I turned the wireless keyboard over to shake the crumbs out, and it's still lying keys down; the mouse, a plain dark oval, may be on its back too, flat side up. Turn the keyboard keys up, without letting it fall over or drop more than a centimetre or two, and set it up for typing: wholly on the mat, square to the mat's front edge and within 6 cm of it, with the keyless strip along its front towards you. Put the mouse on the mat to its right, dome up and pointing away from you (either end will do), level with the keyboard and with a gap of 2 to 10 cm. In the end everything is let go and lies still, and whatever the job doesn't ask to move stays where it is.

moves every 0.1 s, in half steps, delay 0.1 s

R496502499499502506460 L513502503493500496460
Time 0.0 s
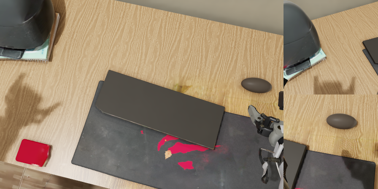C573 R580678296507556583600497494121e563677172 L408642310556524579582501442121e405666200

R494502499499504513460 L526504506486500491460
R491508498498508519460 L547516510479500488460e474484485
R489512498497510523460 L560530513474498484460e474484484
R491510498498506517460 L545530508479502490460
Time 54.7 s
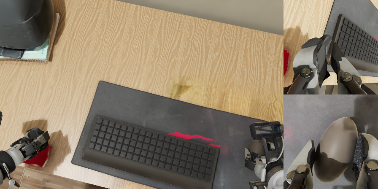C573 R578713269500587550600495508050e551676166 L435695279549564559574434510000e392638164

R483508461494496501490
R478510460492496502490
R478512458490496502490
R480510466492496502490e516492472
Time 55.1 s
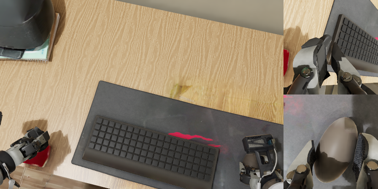C573 R574715260498589545599497511050e551674158 L435695279549564559574434510000e392638164

R485506473494496501490e523492474
R493506479496496499490
R494508485496498499490
R495510489
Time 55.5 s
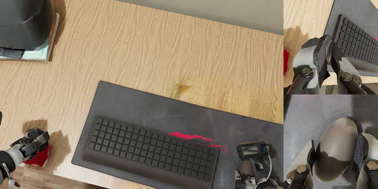C573 R571717256496591542599498514050e553673154 L435695279549564559574434510000e392638164

R496512491496500501490e521496491
R496512491e526496490
R500510492
R499510494
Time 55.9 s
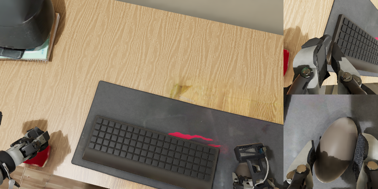C573 R570719254495591541599499514050e555672153 L435695279549564559574434510000e392638164

R499510496
R501506498e518498498
R503504497e518500500
R503504497
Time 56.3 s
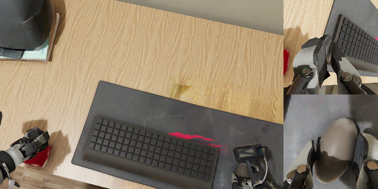C573 R569720254495591541599499514049e556672152 L435695279549564559574434510000e392638164

R503504495
R503504495
R503504497
R503504497
R503504495
R501504496496500501529
R501504498496500501529
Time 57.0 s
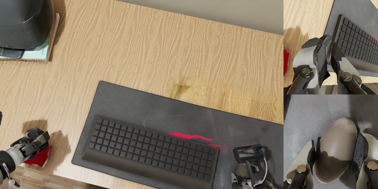C573 R569720254495591540599499514053e557672151 L435695279549564559574434510000e392638164

R504500501500500498520
hold
hold
hold
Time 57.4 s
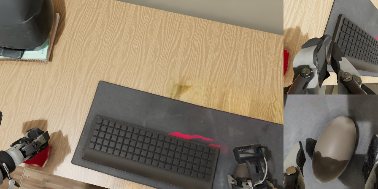C573 R570720254496592539599499514077e557672151 L435695279549564559574434510000e392638164

hold
R497466505509500502500
R496432509519500504500
R503418512523500503500
R506420515521500501500e523490484
R505452511513500501500e525494492
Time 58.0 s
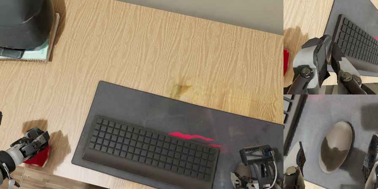C573 R569707256493586551599500514077e557671149 L435695279549564559574434510000e392638164

R506486501
R503502497
hold
hold
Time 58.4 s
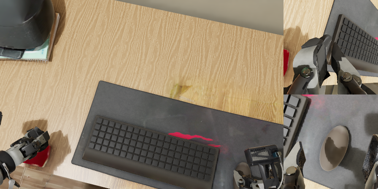C573 R569703257492584554599500515077e560670148 L435695279549564559574434510000e392638164

hold
hold
hold
hold
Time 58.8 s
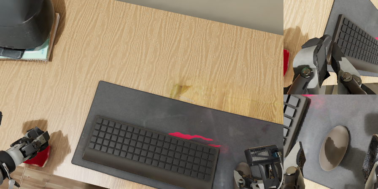C573 R569703257492584554599500515077e560670148 L435695279549564559574434510000e392638164

hold
hold
hold
hold
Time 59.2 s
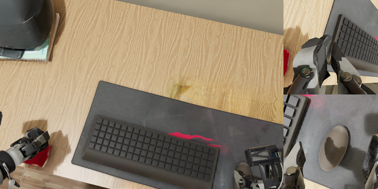C573 R569703257493584554599499515077e560670148 L435695279549564559574434510000e392638164

hold
hold
hold
hold
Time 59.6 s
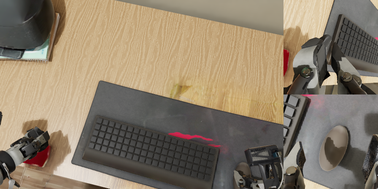C573 R569703257493584554599499515077e560670148 L435695279549564559574434510000e392638164

done
